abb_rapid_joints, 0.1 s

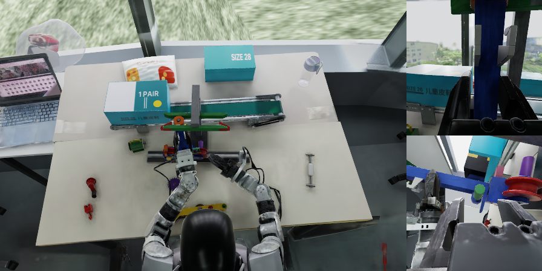R joints -36 -17 4 28 91 42 28, 357 -13 103, 56 81 17, 24 3 -97, 38. L joints -40 16 -26 -6 -14 13 47, 407 84 212, 95 17 27, 17 -98 1, 24. Camera -30 8 1063, 45 0 -90, -3 -100 -2
T_ROB_R: MoveAbsJ [-35.6,-17.1,4.1,28.0,90.6,42.5,27.8], vmax, fine, tool0;
T_ROB_R: g_MoveTo 38.3;
T_ROB_L: MoveAbsJ [-40.4,16.5,-26.1,-6.5,-14.0,12.8,47.1], vmax, fine, tool0;
T_ROB_L: g_MoveTo 23.9;

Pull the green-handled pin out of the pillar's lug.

T_ROB_R: MoveAbsJ [-37.8,-15.2,5.3,29.9,89.3,41.2,27.8], vmax, fine, tool0;
T_ROB_R: g_MoveTo 38.5;
T_ROB_L: MoveAbsJ [-40.1,16.6,-26.7,-6.8,-13.5,12.6,47.1], vmax, fine, tool0;
T_ROB_L: g_MoveTo 0.0;
